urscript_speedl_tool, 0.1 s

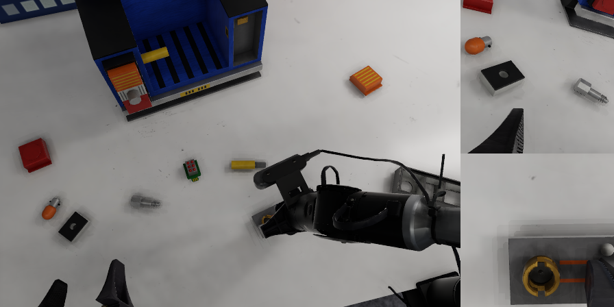R 106 647 146, -12 97 23, 89 0 45, 18. L -211 569 25, -7 41 91, 90 -36 23, 100. Camera 683, 0 93 37, 100 0 0

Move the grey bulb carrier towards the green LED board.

speedl(in_tool([-0.006, -0.002, 0.026, 0.00, 0.00, 0.00]), a=5) # right
rq_move(245) # right
speedl(in_tool([0.000, 0.000, 0.000, 0.00, 0.00, 0.00]), a=5) # left
rq_move(0) # left
